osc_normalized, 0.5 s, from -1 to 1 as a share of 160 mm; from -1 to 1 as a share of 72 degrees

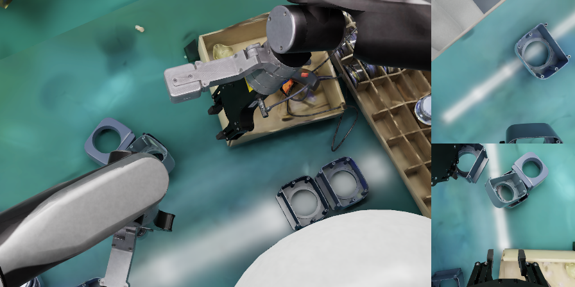R 407 -78 147, 3 44 -90, 99 -14 -3, 37. L 319 92 77, -2 1 -100, 59 81 0, 2. Camera 123 66 1074, 26 -12 -96, -43 -90 0

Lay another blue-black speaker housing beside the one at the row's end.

[0.157, 0.242, -0.104, -0.040, 0.013, -0.188, -0.10, -0.063, 0.082, 0.032, -0.004, 0.000, 0.476, 1.00]
